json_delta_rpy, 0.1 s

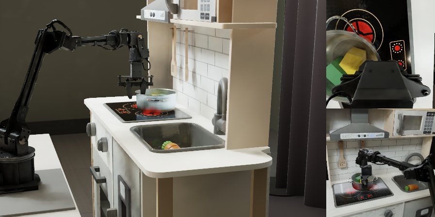R 356 161 51, -2 -1 -100, -97 22 2, 24. Camera -89 -1240 305, 35 92 -20, 94 -35 0

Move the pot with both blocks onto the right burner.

{"arm": {"position": {"x": 0.0, "y": -0.1, "z": -2.3}, "grip": 0.41}}
